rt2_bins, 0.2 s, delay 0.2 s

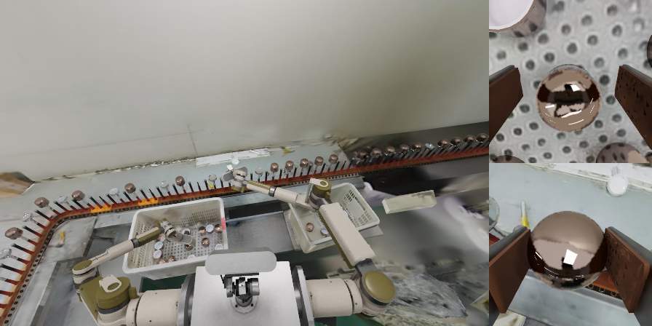R 722 69 376, 61 27 -74, 41 -91 0, 52. L 436 367 46, 21 -6 -98, -24 -97 0, 73. Camera -104 -18 1379, 67 -1 -74, -5 -100 -3

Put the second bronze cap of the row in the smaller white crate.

0 128 128 139 128 128 128 126 128 128 149 128 128 128 35
